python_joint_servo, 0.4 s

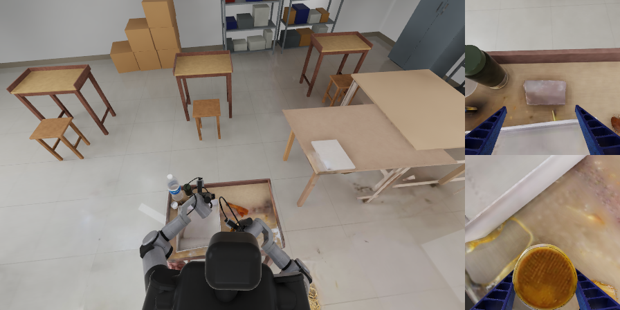R joints -25 -22 34 -109 -31 82 -100, 339 -25 28, 24 40 -88, 85 -53 -1, 62. L joints -48 36 -37 -92 18 78 35, 553 180 123, 65 10 -75, 11 -99 -3, 86. Camera -55 -30 1303, 62 2 -78, 1 -100 -1
right.servo_j([-0.437, -0.381, 0.585, -1.910, -0.544, 1.438, -1.751])
right.gripper.move(0.062)
left.servo_j([-0.832, 0.621, -0.644, -1.612, 0.308, 1.366, 0.613])
left.gripper.move(0.086)

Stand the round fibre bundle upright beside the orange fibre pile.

right.servo_j([-0.442, -0.378, 0.585, -1.907, -0.544, 1.439, -1.750])
right.gripper.move(0.081)
left.gripper.move(0.085)
